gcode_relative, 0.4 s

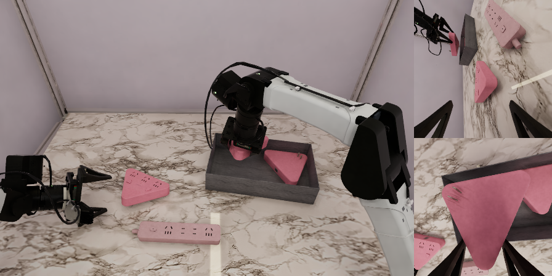R 391 -101 132, 30 1 -95, -30 -95 -10, 58. L 278 255 72, 41 -82 -39, -44 19 -88, 91. Camera -168 -8 632, 77 0 -64, 1 -100 1

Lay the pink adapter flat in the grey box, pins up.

T1 G91 G1 X0.2 Y0.0 Z-0.3 A0.1 B-0.2 C-0.1 S17.4
T2 G91 G1 X1.6 Y0.7 Z1.0 A-0.1 B-0.3 C0.4 S91.9
